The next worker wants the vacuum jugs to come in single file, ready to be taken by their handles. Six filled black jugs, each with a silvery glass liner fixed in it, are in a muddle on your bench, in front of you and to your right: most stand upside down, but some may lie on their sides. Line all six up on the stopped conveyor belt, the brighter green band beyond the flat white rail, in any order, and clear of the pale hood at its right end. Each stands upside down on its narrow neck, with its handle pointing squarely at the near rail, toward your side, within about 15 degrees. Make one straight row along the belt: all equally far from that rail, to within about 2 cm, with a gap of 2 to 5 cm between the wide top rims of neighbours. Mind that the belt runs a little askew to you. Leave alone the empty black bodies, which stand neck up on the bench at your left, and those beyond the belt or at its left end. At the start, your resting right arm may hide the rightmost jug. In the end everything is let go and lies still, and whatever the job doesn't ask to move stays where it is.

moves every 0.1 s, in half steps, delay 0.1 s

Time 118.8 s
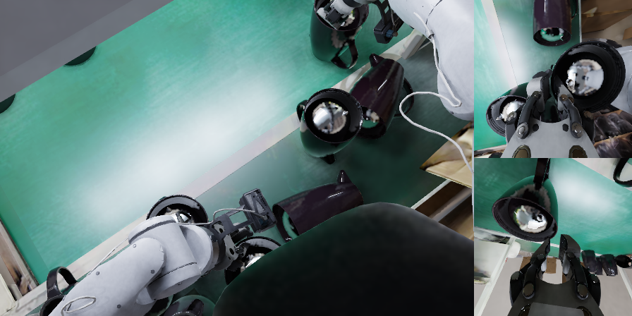C573 R550708396481596522439506421018e579618311 L503712271546587518547493412003e416666207

R501504494 L501494502
R501504494 L503494503
R501506494 L503494503
R501504496 L501494502
R501504496 L501494502
R501504496 L503494503
R501504494 L503494503
R501504494 L501496502
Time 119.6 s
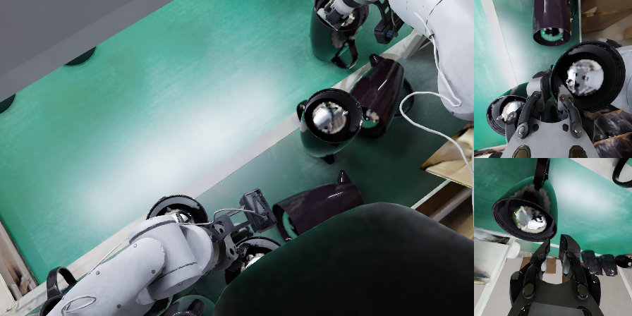C573 R551709395482596522439506421018e579618311 L503712271546587518547493412003e415665208

L501496502
L503494503
L503494503
R497496489499508498500 L501494521501498496497
R495492480497516497500 L501490539503494497497
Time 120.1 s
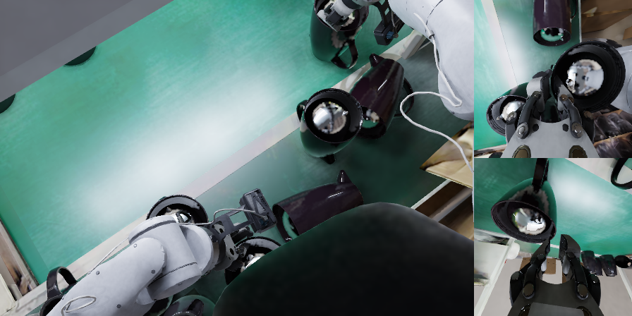C573 R551709394482596521438506421018e579617310 L503712271546587518547492412003e415665208

R486486464495524497500 L496490559502492499497
R484482455495530497500 L494492568502490499497
R478482447493534496500 L488494573502490499497
R480482446493536496500 L488492575502490499497e511486538
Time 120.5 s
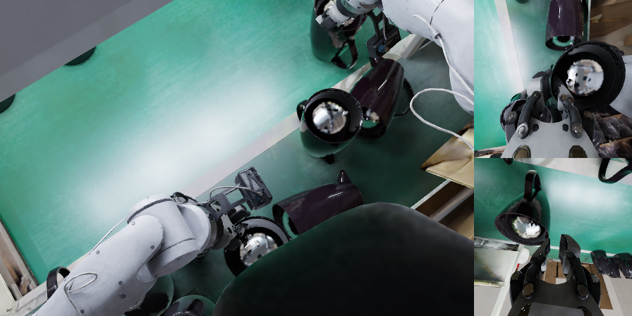C573 R550707388489597521424505435018e579610308 L501712282546586521552493415003e418665213

R478486445492534498500 L484490574500490498497e511484540
R478486445492534498500 L482492574500490500497
R478490445490534498500 L478492573502488500497
R476492445490534500500 L477490570502488499497
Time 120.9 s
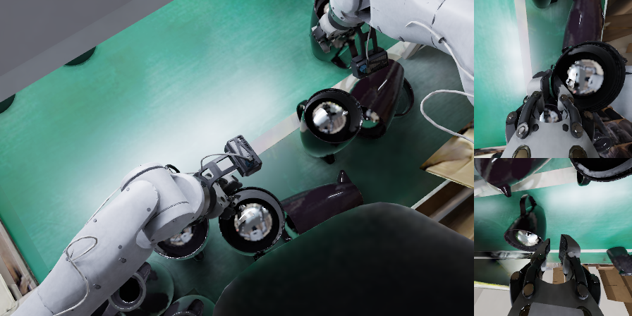C573 R547705377497598517409504458018e578602305 L497712296544587524558492419003e420664220

R478496445492536500500 L473492570502488499497
R480496446492536500500 L472492571502488499497
R480498448492534500500 L469490569502490499497
R479500450494534501500 L465488568502490499497
